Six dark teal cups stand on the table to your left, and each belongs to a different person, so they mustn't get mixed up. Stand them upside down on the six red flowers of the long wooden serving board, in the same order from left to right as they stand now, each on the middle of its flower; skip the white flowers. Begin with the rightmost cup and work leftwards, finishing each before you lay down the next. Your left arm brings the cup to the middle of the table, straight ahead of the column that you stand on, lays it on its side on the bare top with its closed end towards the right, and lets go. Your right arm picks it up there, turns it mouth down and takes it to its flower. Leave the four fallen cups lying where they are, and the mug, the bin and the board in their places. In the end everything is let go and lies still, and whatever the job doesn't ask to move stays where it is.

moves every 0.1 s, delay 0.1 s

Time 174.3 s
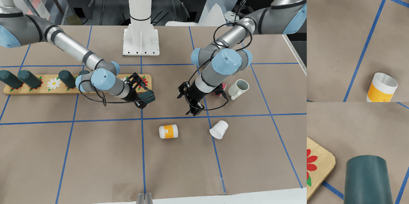C566 R500679336544589510557481420068 L549657318476597490539501408087

R495461557474479509490
R496462556474479508490
R496465551476481508490
R496468546478483507490
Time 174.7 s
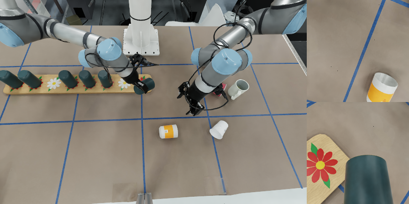C566 R500670350537593497572470437068 L549657318476597490539501408087

R497475536483487506490
R497480528487490504490
R497487518491493503490
R498493511495496502490
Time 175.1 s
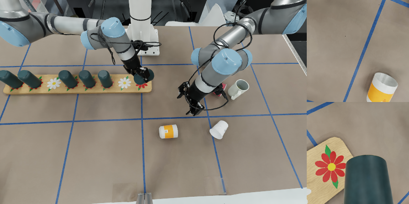C566 R500663360533593487580464453068 L549657318476597490539501408087

R498496506497498501490
R498499503
R498500501
R498500500
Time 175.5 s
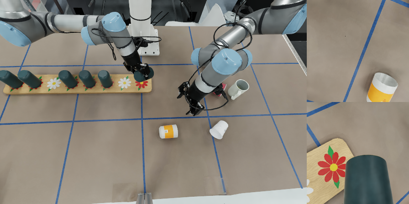C566 R500662361533593485581464455068 L549657318476597490539501408087

R498500500
R498500500
R498501500
R498501500
R498501500
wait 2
R499501499499499500490
R501504499496495500490
R503508499491491501490
R506512500485485501490
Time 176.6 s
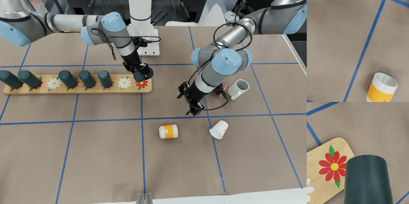C566 R499662361533593484582463456068 L549657318476597490539501408087

R507516500479480502490
R508519502474475503490
R509520503469472505490
R509519505465469506490
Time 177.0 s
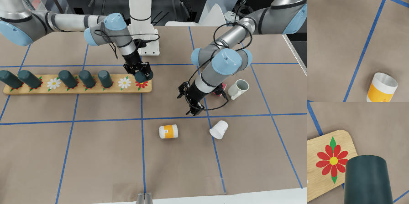C566 R501665361535590475588459476068 L549657318476597490539501408087

R509516507462468508490
R507512510460468509490
R504508513459470510490
R501504515460472511490
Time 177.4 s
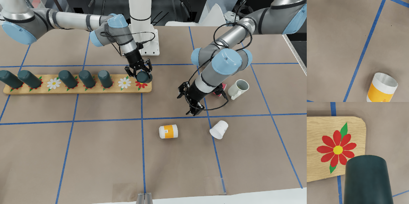C566 R503669363539582458592462512068 L549657318476597490539501408087

R498501516461475512490
R495498517464479512490
R493496517467482512490
R491494516472486511490
